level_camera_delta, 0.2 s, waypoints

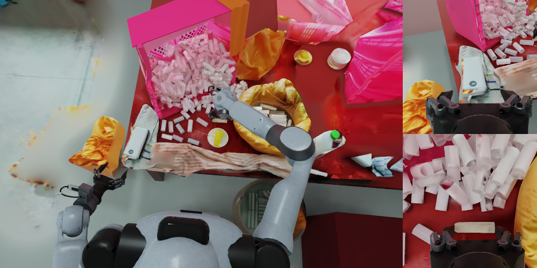R 103 1254 537, 1 99 16, 100 0 -8, 75. L -347 1128 263, 26 60 76, 94 2 -34, 90. Camera 1273, 1 94 34, 100 -1 0

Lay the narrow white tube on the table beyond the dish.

R500501501500500500510
